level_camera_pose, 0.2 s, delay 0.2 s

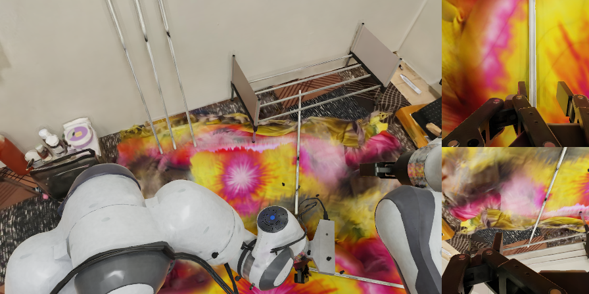R 367 631 346, 2 88 48, -100 0 3, 88. L 246 962 208, 41 91 -9, -19 -1 -98, 38. Camera 1009, -1 84 55, 100 1 0
R592658336502588548400500503088 L562741302541591491481499402038

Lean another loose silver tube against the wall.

L563746303542591491482499402038
